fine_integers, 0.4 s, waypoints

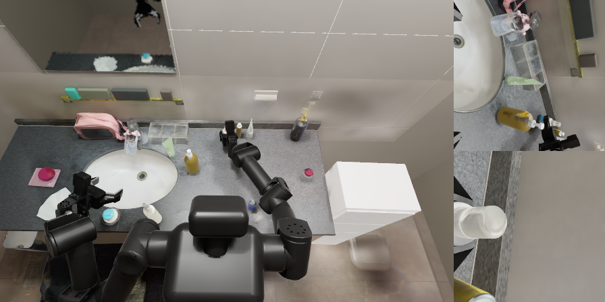R 682 -16 50, 82 18 -54, 21 -98 -1, 42. L 255 426 298, 75 -31 -58, -39 -92 -1, 107. Camera -96 -19 1235, 48 0 -87, 3 -100 2
68168,-1564,5031,-26511,-2782,-14468,4213,25518,42636,29814,25896,-5271,13416,10660

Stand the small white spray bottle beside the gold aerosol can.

68962,-1338,4031,-26539,-2794,-14459,2962,25518,42636,29814,25896,-5271,13416,10660
